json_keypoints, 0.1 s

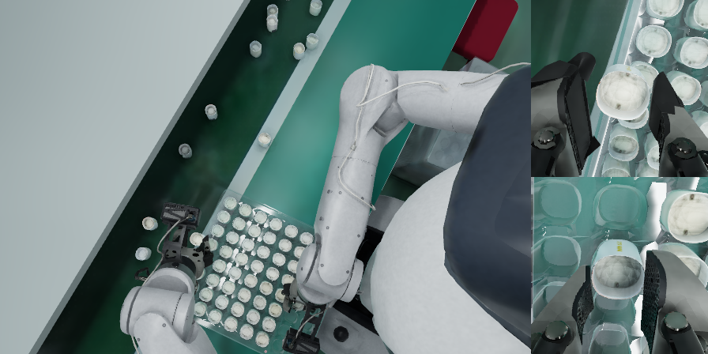R 146 170 54, -3 38 -93, 99 15 3, 28. L 407 152 130, 17 -48 -86, -94 -34 0, 29. Camera 266 103 1011, 9 -16 -98, -88 -48 0
{"right": {"points": [149.6, 125.4, 164.9, 121.9, 166.8, 53.1, 169.3, 174.2, 54.4]}, "left": {"points": [385.7, 209.4, 233.3, 383.5, 143.9, 129.9, 429.6, 160.4, 130.1]}}

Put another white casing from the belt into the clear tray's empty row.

{"right": {"points": [148.8, 125.0, 157.9, 134.9, 168.4, 46.4, 154.7, 171.5, 47.0]}, "left": {"points": [385.6, 209.1, 233.2, 396.9, 148.7, 129.7, 415.8, 155.4, 129.7]}}
